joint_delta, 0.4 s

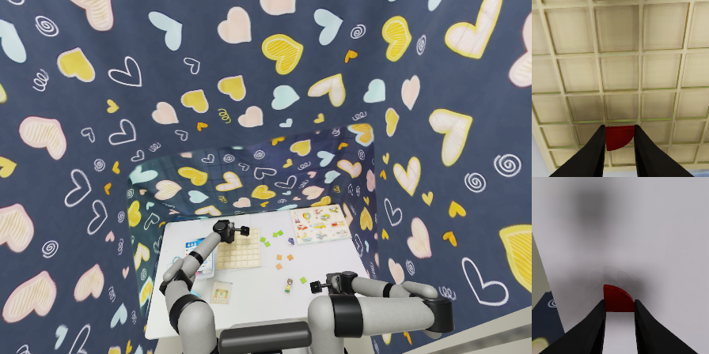R joints -57 85 -96 -122 -6 28 -36, 233 -306 38, 0 0 -100, 100 1 0, 23. L joints -41 25 -49 -76 -34 28 -75, 531 152 25, 1 -1 -100, -100 7 -1, 23. Camera -87 -1 1164, 67 -4 -74, -8 -100 -1

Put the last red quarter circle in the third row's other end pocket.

R500500500500500500500496 L500503496498501502499496
